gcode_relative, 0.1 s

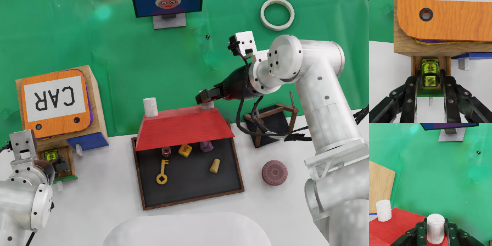R 504 -91 132, 13 45 -89, 23 -88 -41, 30. L 394 294 97, 35 3 -94, 10 -99 1, 31. Camera 139 1 1314, 25 -3 -97, -11 -99 0

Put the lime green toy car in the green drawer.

T1 G91 G1 X0.0 Y0.0 Z0.0 A0.0 B0.0 C0.0 S0.0
T2 G91 G1 X0.0 Y-0.3 Z-9.1 A0.0 B0.0 C0.0 S0.0
